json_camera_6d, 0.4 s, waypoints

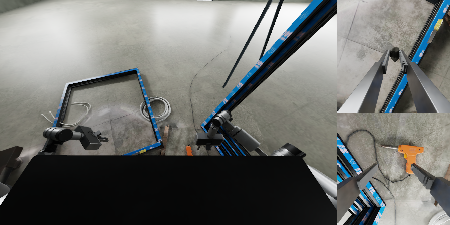R 251 264 779, -1 70 72, -100 -3 2, 67. L -442 189 756, 24 32 92, 71 58 -39, 20. Base. Camera 946, 0 -57 -82
{"right": {"position": [0.251, 0.264, 0.779], "rotation": [-0.031, 0.717, -0.697, -1.000, -0.026, 0.017], "gripper": 0.067}, "left": {"position": [-0.442, 0.189, 0.756], "rotation": [0.660, -0.746, 0.091, 0.713, 0.583, -0.389], "gripper": 0.020}, "base": [0.000, 0.000, 0.000]}

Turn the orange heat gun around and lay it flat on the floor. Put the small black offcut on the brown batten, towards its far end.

{"right": {"position": [0.250, 0.264, 0.779], "rotation": [-0.041, 0.713, -0.700, -0.999, -0.028, 0.030], "gripper": 0.068}, "left": {"position": [-0.443, 0.189, 0.755], "rotation": [0.667, -0.739, 0.096, 0.707, 0.587, -0.394], "gripper": 0.008}, "base": [0.007, -0.019, -0.036]}
